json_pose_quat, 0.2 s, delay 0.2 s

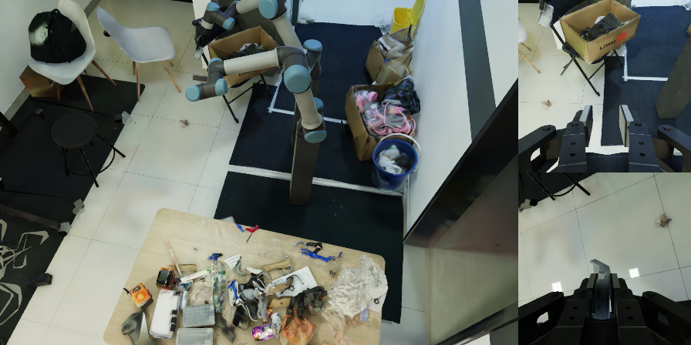R 744 -312 166, 39 24 -89, -34 -86 -38, 12. L 569 267 354, -8 -76 -64, -99 10 0, 26. Camera 169 1807 1887, 5 -55 -83, -100 -8 0
{"right": {"position": [0.744, -0.312, 0.166], "rotation": [0.163, -0.950, 0.206, -0.171], "gripper": 0.012}, "left": {"position": [0.569, 0.267, 0.354], "rotation": [0.313, 0.607, -0.674, 0.282], "gripper": 0.026}}

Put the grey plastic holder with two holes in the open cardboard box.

{"right": {"position": [0.658, -0.581, 0.036], "rotation": [0.040, -0.933, 0.305, -0.185], "gripper": 0.000}, "left": {"rotation": [0.314, 0.607, -0.674, 0.281]}}
